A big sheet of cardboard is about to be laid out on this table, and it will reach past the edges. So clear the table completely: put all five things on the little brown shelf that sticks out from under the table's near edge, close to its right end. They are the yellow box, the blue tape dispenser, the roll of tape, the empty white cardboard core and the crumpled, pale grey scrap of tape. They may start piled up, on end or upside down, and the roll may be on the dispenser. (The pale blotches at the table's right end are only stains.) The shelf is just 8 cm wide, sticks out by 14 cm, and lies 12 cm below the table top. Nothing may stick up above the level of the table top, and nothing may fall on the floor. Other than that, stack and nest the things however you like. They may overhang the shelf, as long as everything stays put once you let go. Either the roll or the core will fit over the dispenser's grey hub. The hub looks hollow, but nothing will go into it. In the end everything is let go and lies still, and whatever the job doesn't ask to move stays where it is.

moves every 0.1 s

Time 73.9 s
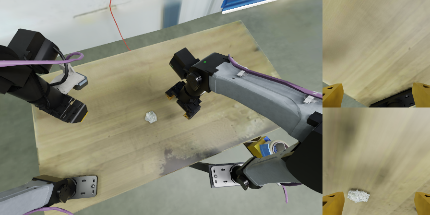C572 R518636298482598494567508426074 L434611286502600500590498456070

R460496503502511505500
R463495503502511505500
R467496503502510504500
R465495500502509504500
R466496500503507504500
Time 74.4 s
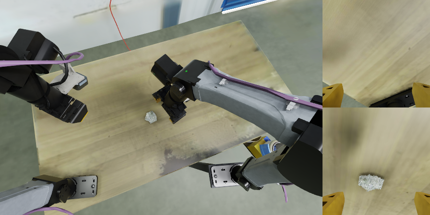C572 R506636294478597496560510420074 L434611286502600500590498456070

R472496502503507504500
R479496506503506503500
R481496506503505503500
R482496506503504502500
R482496505503503502500
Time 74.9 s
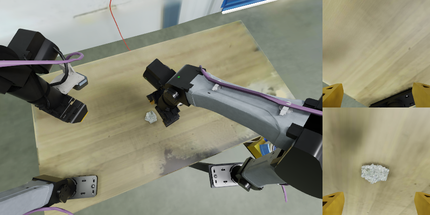C572 R501636292476597497556511418074 L434611286502600500590498456070

R482496506503502502500
R483496506503502502500
R483496506503502502500
R485496506503502502500
R487497507503502501500
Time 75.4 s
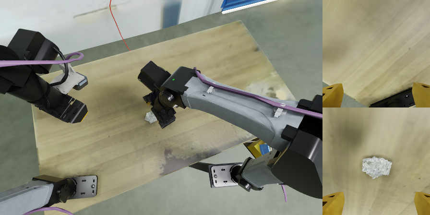C572 R498636291475597497555511417074 L434611286502600500590498456070

R490497508504502501500
R491497509504501501500
R492497509504501501500
R492497508503501501500
R493497507503501501500
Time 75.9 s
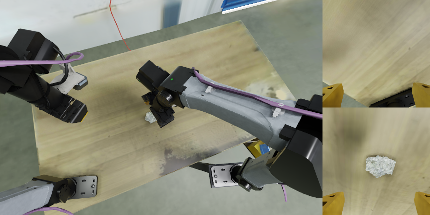C572 R496636292475597498554512417074 L434611286502600500590498456070

R495498505
R498499502
hold
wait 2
R497501500497502504500
R493502500495504508500
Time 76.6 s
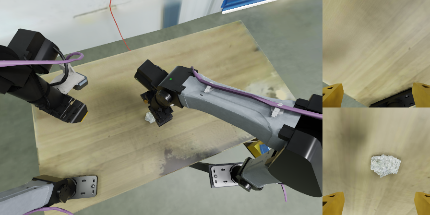C572 R495635293474596500552515416074 L434611286502600500590498456070

R497509499491507510500
R503515498488510511500
R506525494486508507500
R504527493487506503500
R498522493490503502500
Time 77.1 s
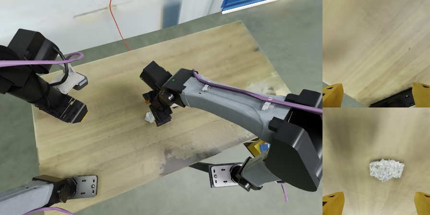C572 R494641293467594495544510411074 L434611286502600500590498456070

R498520492492501501500
R499517492493500500500
R499515493493500500500
R499514492493499500500
R499509493494499501500
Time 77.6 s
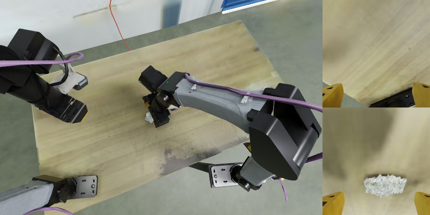C572 R494648293470595490544505410074 L434611286502600500590498456070

R497506494495499501500
R496505494496499501500
R495507494496499501500
R495506493496499501500
R496502494496499502500
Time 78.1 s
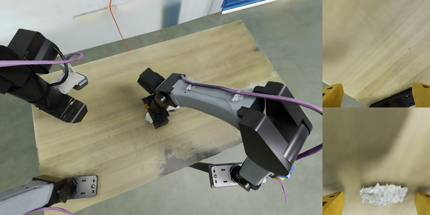C572 R493651292471595489544503410074 L434611286502600500590498456070

R497499495497499502500
R497498496497499502500
R497498496497499502500
R498499495497499502500
R499500494497499502500
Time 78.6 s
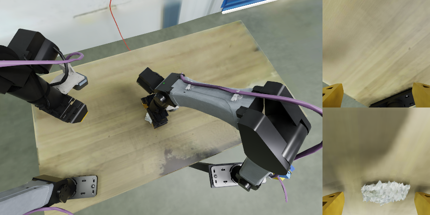C572 R492650292470595488544503410074 L434611286502600500590498456070

R500500495497499501500
R501501496
R502501498
R503502499
R503502499
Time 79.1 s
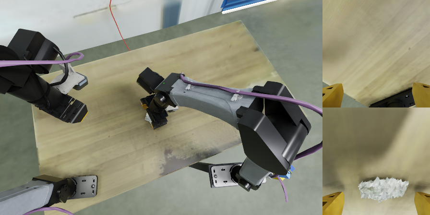C572 R492650291469594486545502411074 L434611286502600500590498456070

R503502499
R503502499
R503502499
R503501499
R503501499
R503501499
R504501498499500499460
R505502498499501498460
R505496497499501498460
R505491496498501498460
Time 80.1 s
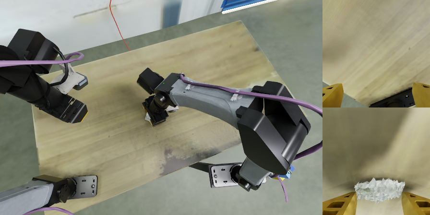C572 R492650291470594485545500411045 L434611286502600500590498456070

R504481498499500498460
R502471500500500500460
R504464505502501502490
R507459510505501504490
R519464512505503505490
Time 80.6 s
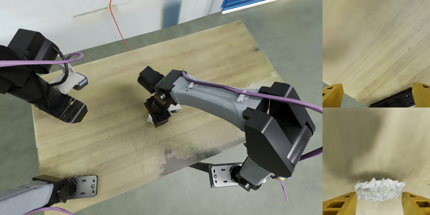C572 R495646289473595482546496411045 L434611286502600500590498456070

R531471515505504505490
R541481514504506503490
R534489508502504502490
R532491506502503502490
R533490508503503503490
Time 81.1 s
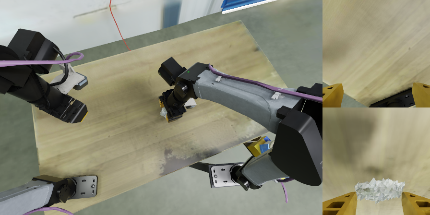C572 R509643294471595485539497408045 L434611286502600500590498456070

R539489508503504503490
R532488510504504503490
R531489509504503503490
R533491507503503502490
R540492507503504502490
